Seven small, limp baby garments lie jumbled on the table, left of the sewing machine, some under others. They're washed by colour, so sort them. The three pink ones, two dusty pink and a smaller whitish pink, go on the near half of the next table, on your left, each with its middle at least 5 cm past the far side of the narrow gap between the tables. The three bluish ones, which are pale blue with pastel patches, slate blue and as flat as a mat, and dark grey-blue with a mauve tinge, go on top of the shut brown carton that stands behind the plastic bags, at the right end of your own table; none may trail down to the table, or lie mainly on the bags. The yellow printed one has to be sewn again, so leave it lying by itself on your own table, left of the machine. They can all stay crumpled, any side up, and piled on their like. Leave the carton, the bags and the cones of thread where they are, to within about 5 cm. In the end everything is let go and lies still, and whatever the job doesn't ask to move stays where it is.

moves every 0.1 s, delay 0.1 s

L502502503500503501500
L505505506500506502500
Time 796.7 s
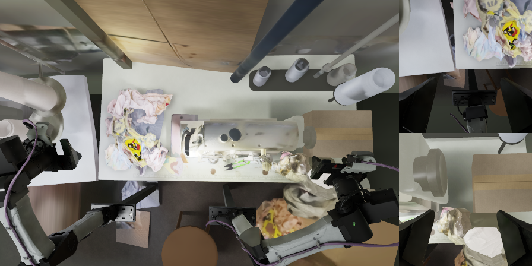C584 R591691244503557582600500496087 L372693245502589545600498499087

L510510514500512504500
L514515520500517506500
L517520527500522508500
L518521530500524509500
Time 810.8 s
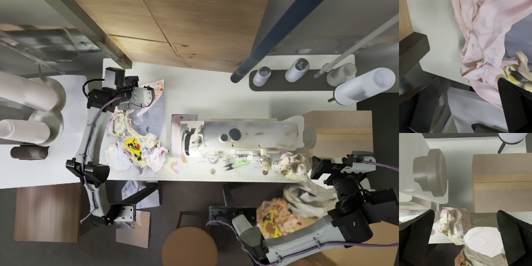C584 R591691244503557582600500496087 L404744312510594533503533406080

L504533497494499503500
L504528498495499503500
L503530497495499503500
L503533496494499503500
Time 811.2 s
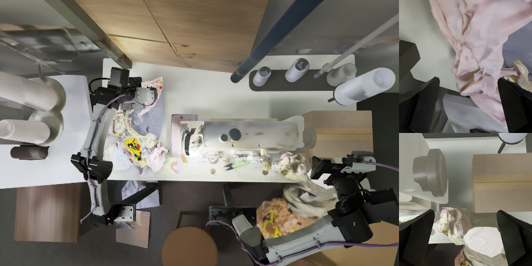C584 R591691244503557582600500496087 L404750312509595529503529404080

L503537496494499503500
L503538496494499503500
L503540495493499503500
L503542495493499503500
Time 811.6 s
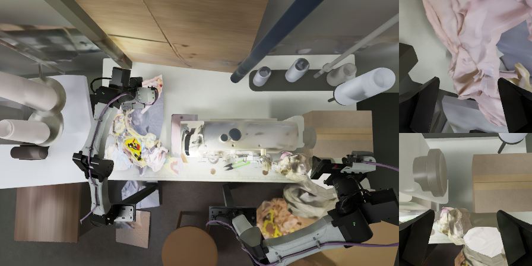C584 R591691244503557582600500496087 L404752313508596528503528404080

L503544495493499503500
L503546494492499503500
L503549494492499503500
L503551493491499503500
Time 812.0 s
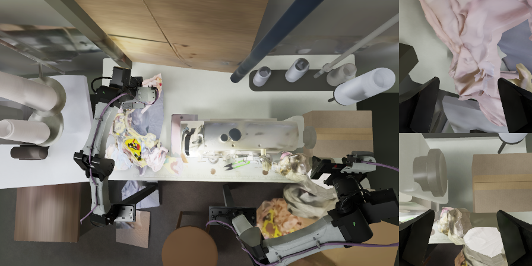C584 R591691244503557582600500496087 L404753313507596528503528404080

L504552492491499502500
L504552491491499502460
L504552491491499502460
L504550493492499502460
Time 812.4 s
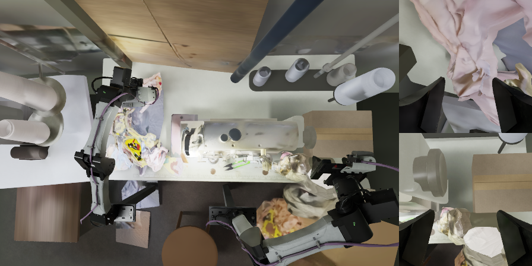C584 R591691244503557582600500496087 L404754313507596526503526404053

L505546498495499501460
L504544497495499501466
L504542496494499501486
L504541494494499501487
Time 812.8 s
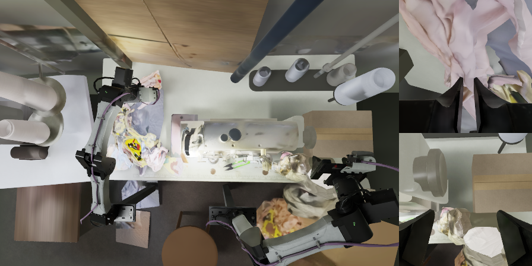C584 R591691244503557582600500496087 L404756313506596526502526403014

L504540494494499501487
L504540494494499501487
L504540494494499501490
L504540494494499501490
L504540494494499501490
L504540493494499501490
L504540493494499501490
L504540493494499501490
L504539493494499501490
L504539493494499501490
L504539493494499501490
L504539493493499501490
L504539493494499501490
L504539493494498501490
L504539493494498501490
L500500500500500500490
hold
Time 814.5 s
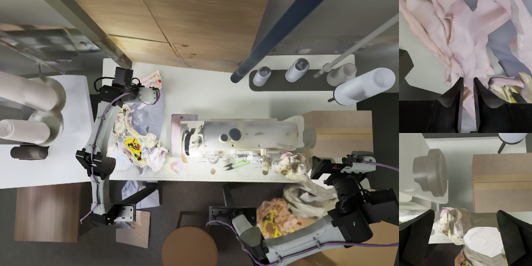C584 R591691244503557582600500496087 L404756313506596526502526404013

hold
L502504498
L502505497498499500492
L502505496498499500493
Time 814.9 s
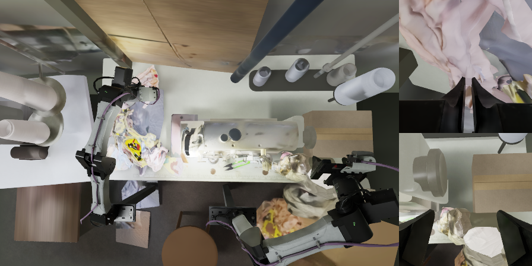C584 R591691244503557582600500496087 L404755314507596528501528404008

L502504497499499500493
L501502497499499500493
L500501497
L499501497
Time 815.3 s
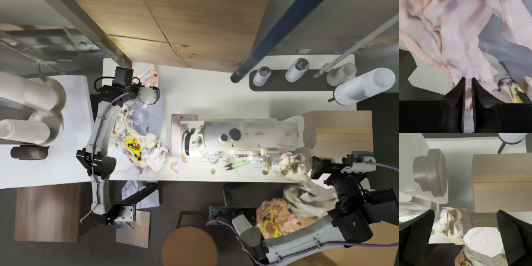C584 R591691244503557582600500496087 L404756314506596527501527404008

L499501497
L500501497
L500499498
L500498498
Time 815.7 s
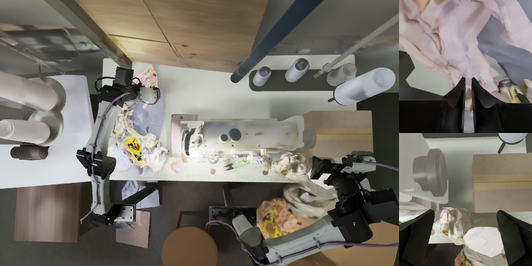C584 R591691244503557582600500496087 L404757314506596527502527404008

L500497498
L500497498
L500497498
L500497498
L500497498500500500540
L500496498500500500540
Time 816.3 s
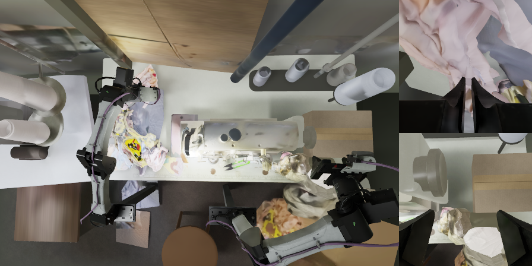C584 R591691244503557582600500496087 L404758314506596527502527404012

L499496498500500500540
L496500495498500502533
L496500495498501502529
L496502494496501502515
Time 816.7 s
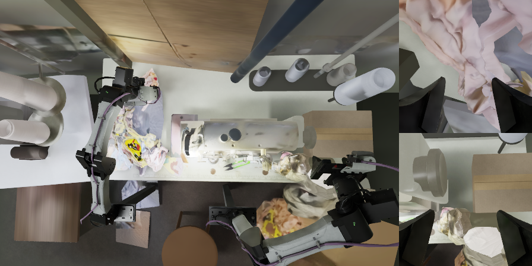C584 R591691244503557582600500496087 L405756316508595530503530405070

L496505493496501502500
L497505493496501502500
L498505496497501501500
L498505497
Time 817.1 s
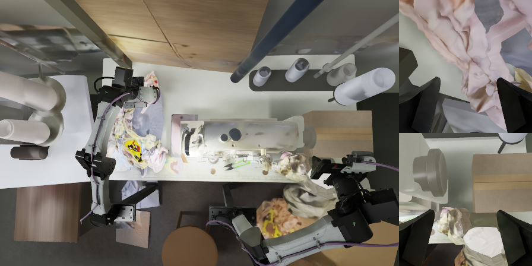C584 R591691244503557582600500496087 L405755314507596529503528404077

L499504498
L500504500
L501503501
L501503503
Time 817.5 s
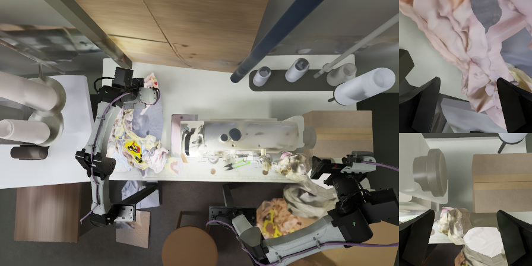C584 R591691244503557582600500496087 L404755313506596526502526403077

L501504504
L501503505
L502503505
L502503504
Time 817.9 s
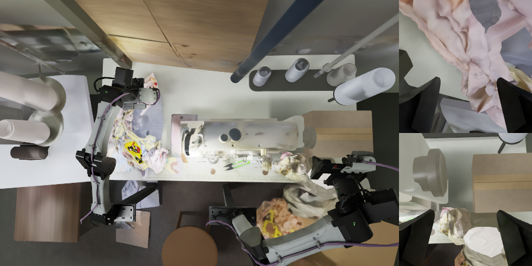C584 R591691244503557582600500496087 L404756312506597525502525403078

L502502504
L501502504
L501502504
L501502504
L502485503505496497500
L502469502509492495500
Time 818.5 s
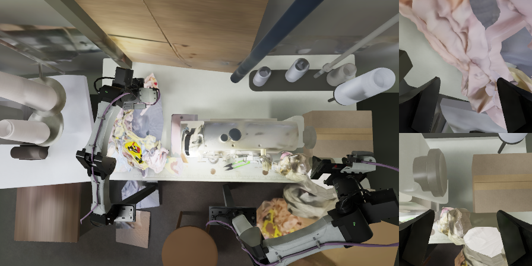C584 R591691244503557582600500496087 L404756313506597525502525403078

L500460500510486491500
L499451499511479488500
L499449497510475486500
L498449497510473484500
